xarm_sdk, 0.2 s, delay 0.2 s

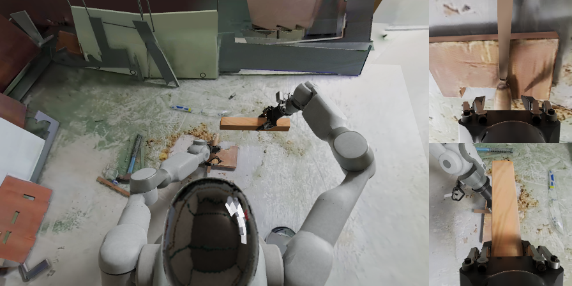R 617 -181 353, 0 50 -87, 100 0 0, 44. L 632 17 49, 50 -22 -84, 16 97 -16, 63. Camera -11 1 1506, 42 1 -91, 5 -100 2
right.set_servo_cartesian([617.0, -180.6, 353.5, -179.7, -30.1, 89.8])
right.set_gripper_position(384)
left.set_servo_cartesian([632.4, 16.7, 48.7, -169.0, 31.3, 176.2])
left.set_gripper_position(555)

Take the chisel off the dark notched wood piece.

right.set_servo_cartesian([617.1, -180.6, 353.6, -179.7, -30.0, 89.8])
right.set_gripper_position(0)
left.set_servo_cartesian([630.5, 16.1, 45.3, -169.1, 31.0, 176.2])
left.set_gripper_position(548)
